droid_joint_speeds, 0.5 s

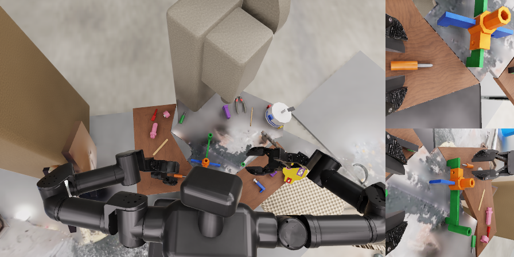R joints 82 -95 -40 -113 -41 -16 36, 290 -194 86, 6 82 -57, 100 -8 0, 54. L joints -38 78 -75 -143 23 40 -30, 216 137 25, -1 -50 -86, -100 3 -1, 35. Camera 20 58 1302, 32 1 -95, 6 -100 1

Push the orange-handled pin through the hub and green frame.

[0.00, 0.00, 0.00, 0.00, 0.00, 0.00, 0.00, 0.33, 0.01, -0.05, -0.02, 0.03, -0.02, 0.01, 0.02, 0.59]
